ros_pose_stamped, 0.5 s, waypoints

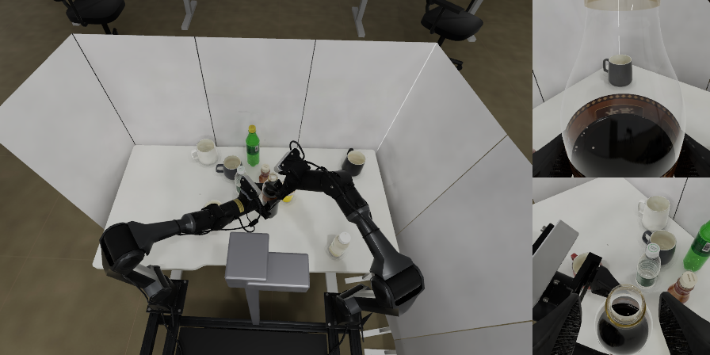R 290 -38 376, 38 70 -60, 87 -49 -2, 56. L 297 -33 272, 61 -73 -30, -77 -64 0, 62. Camera -172 -34 1083, 55 3 -84, 7 -100 2
right_pose: {position: {x: 0.2900, y: -0.0384, z: 0.3756}, orientation: {x: -0.776, y: -0.447, z: -0.381, w: 0.231}}
right_gripper: {position: 0.0558}
left_pose: {position: {x: 0.2965, y: -0.0329, z: 0.2720}, orientation: {x: 0.732, y: -0.341, z: 0.534, w: 0.250}}
left_gripper: {position: 0.0616}

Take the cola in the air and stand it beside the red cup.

right_pose: {position: {x: 0.2493, y: -0.0942, z: 0.4237}, orientation: {x: -0.793, y: -0.382, z: -0.423, w: 0.212}}
right_gripper: {position: 0.0998}
left_pose: {position: {x: 0.2998, y: -0.0120, z: 0.2713}, orientation: {x: 0.738, y: -0.328, z: 0.539, w: 0.239}}
left_gripper: {position: 0.0212}
